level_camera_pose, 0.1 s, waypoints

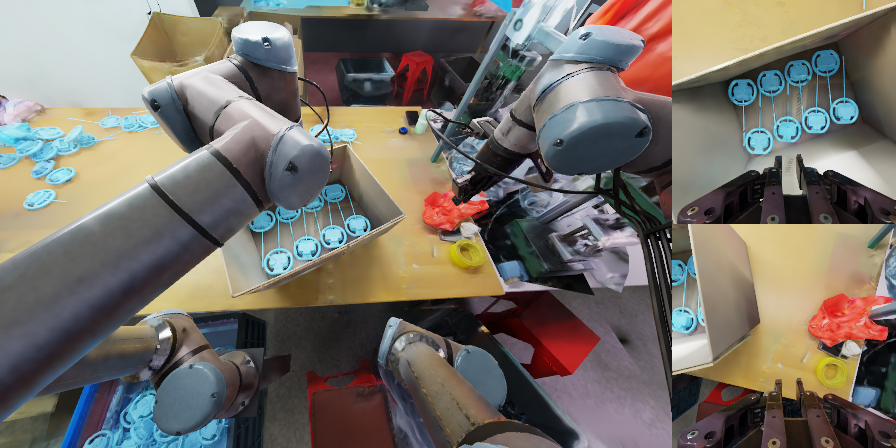R 333 403 322, 0 100 0, 96 0 29, 20. L -95 414 330, -2 100 -1, 99 2 16, 20. Camera 755, 2 86 51, 100 -3 0
R583601331500600500596500529020 L476604333498600499599502516020

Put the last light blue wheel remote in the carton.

R583601330500600501596500529019 L477601332499600500599501516020
